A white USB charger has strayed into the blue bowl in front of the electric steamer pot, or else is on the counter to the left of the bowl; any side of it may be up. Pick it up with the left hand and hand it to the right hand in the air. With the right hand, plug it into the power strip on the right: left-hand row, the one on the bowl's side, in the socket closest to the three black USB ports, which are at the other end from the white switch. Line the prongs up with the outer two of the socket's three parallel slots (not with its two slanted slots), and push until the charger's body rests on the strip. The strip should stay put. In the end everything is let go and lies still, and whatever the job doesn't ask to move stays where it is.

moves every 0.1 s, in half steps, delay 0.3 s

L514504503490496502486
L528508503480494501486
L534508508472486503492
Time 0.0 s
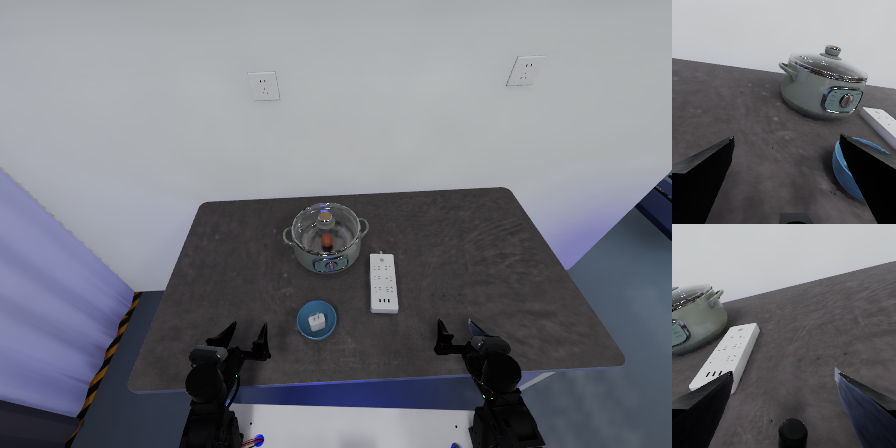C549 R569694329488526596596526505091 L432688328519518597597479485091

L536510510468482505500
L538508510466480504500
L538504510468480503500
L540508508466480500500
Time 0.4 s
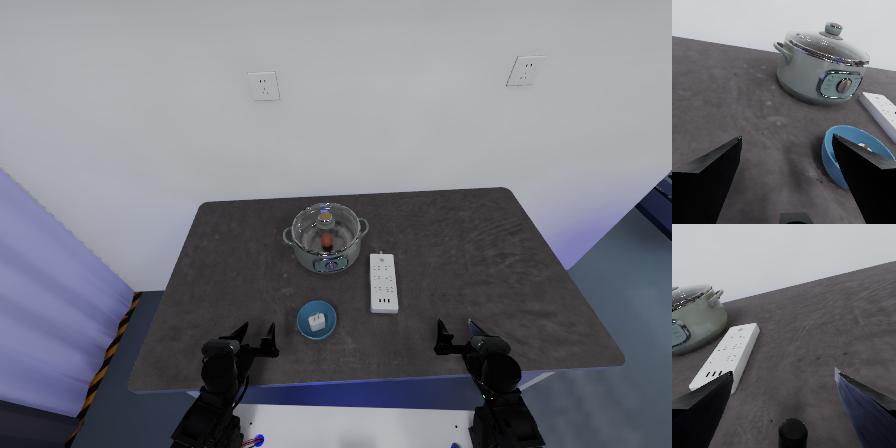C549 R569694329488526596596526505091 L440690329517533593597479489078

L542514506464480502500
L544514506464482502500
L544514504464482502500
L542516504464482502500
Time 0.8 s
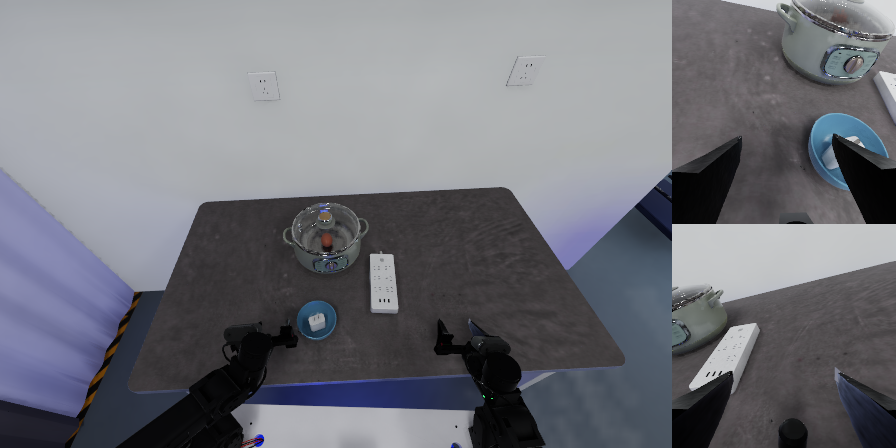C549 R569694329488526596596526505091 L449692331508554584598481504078

L542516502462484504500
L544518500462484504500
L546518498462486504500
L524514495474490505500
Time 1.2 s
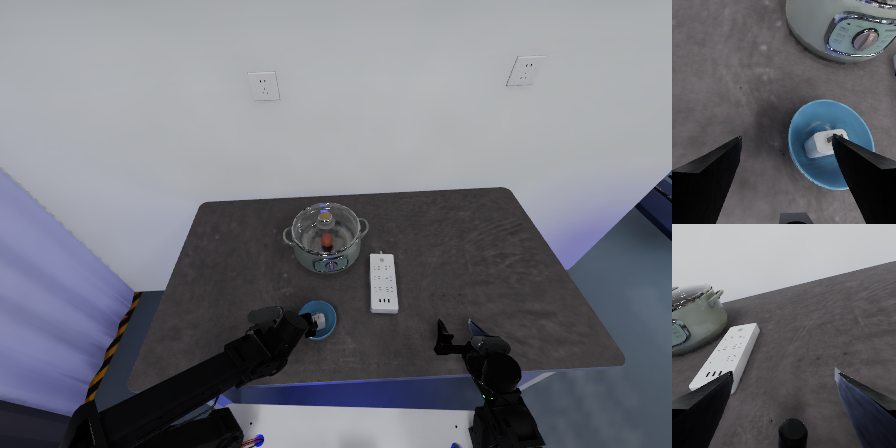C549 R569694329488526596596526505091 L458694332499573568597485517078

L520512493476492505500
L524512495476492505500
L528512497476492503500
L514510495484496503500
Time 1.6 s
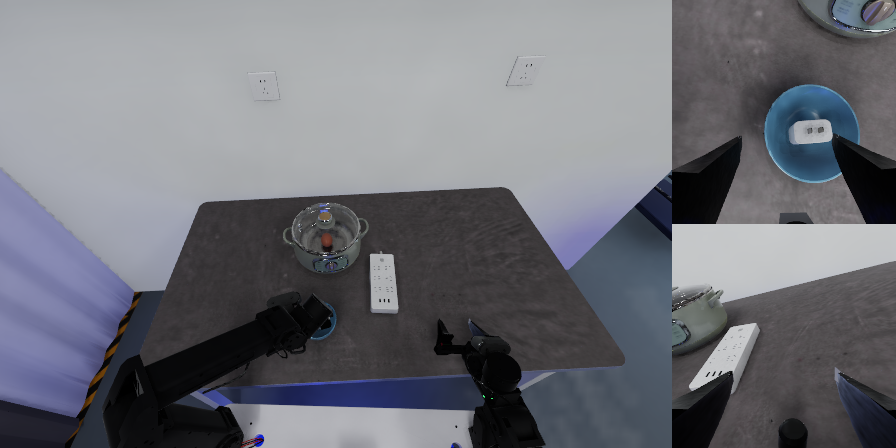C549 R569694329488526596596526505091 L466696333494584554596490527078

L510508494486496505500
L510508496486496505500
L512508497486496505500
L510508496486496505500
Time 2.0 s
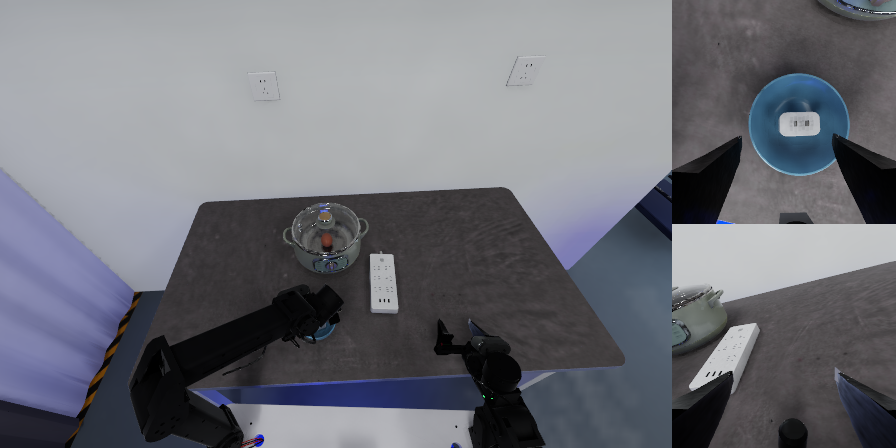C549 R569694329488526596596526505091 L471698333491591541595495532078

L508508496488496505500
L508508496488496503500
L506508496490496504500
L500508496492498504500
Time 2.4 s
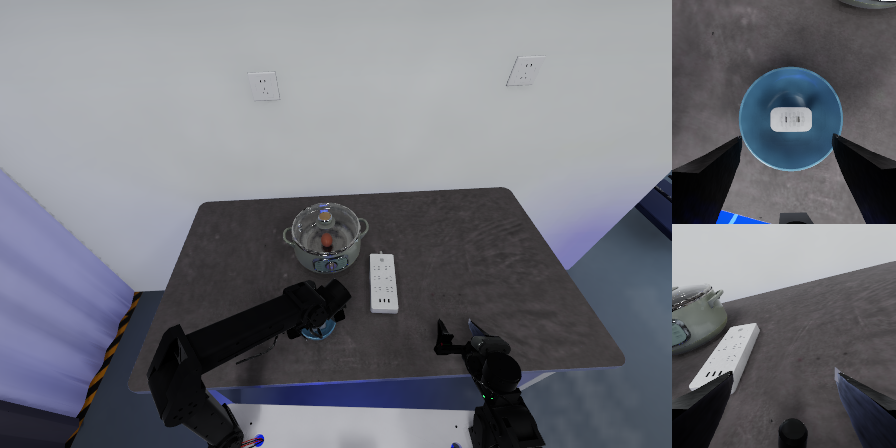C549 R569694329488526596596526505091 L474698334489593535594498534078

L496506496496500506500
L494504498
L494504498
L494504498
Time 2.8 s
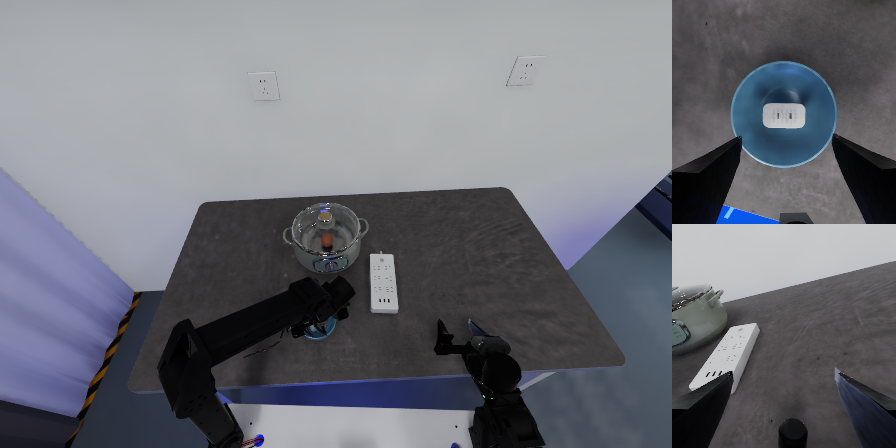C549 R569694329488526596596526505091 L476699334489595530593499536078

L494504498
L496504500
hold
hold
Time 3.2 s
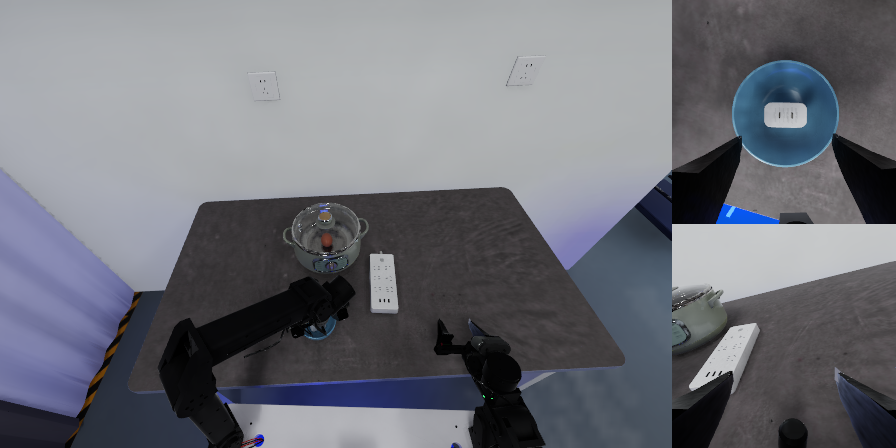C549 R569694329488526596596526505091 L476699333489595529593500536078

hold
hold
L498524506498502498490
L497544512496506498490
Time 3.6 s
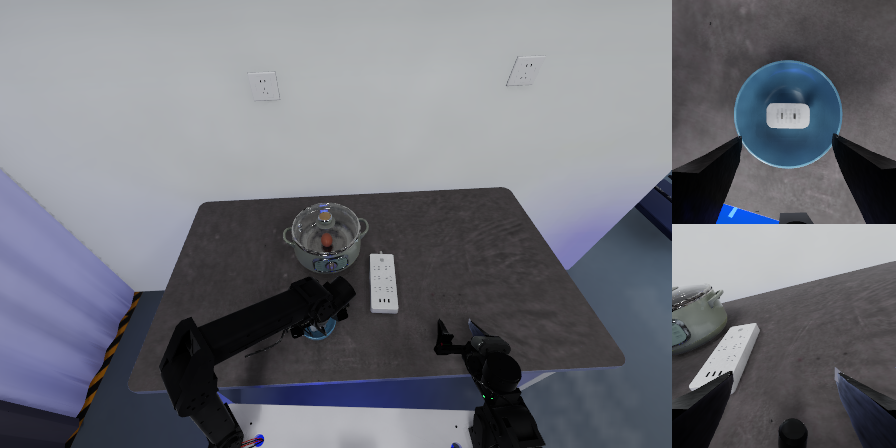C549 R569694329488526596596526505091 L475699333487595529593502536078

L499542512496506498494
L503534512496504496500
L504530510
L502532508
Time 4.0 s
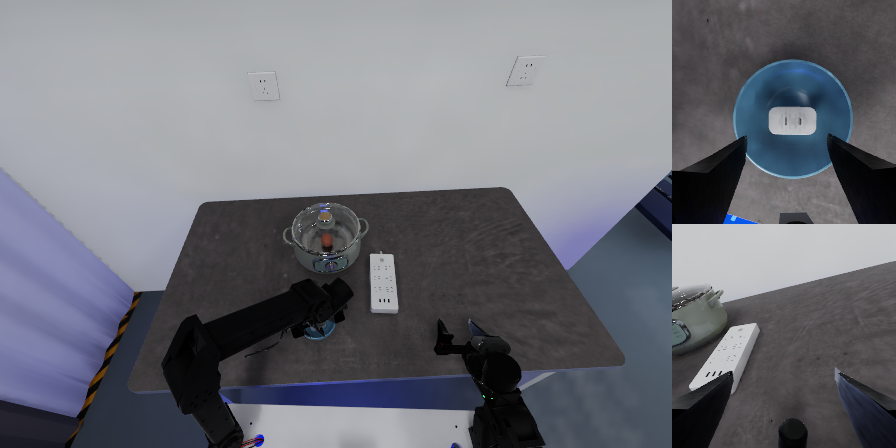C549 R569694329488526596596526505091 L474703334486595528593503535069

L502526506
L502522506498502498500
L502518506
L502518504
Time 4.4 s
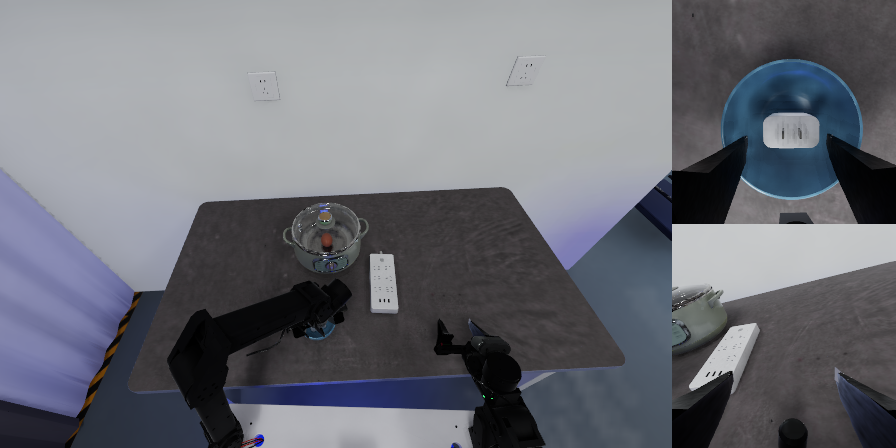C549 R569694329488526596596526505091 L474709336487595527594503534068

L502514504
L502514502
L500514504
L500512502498502498460
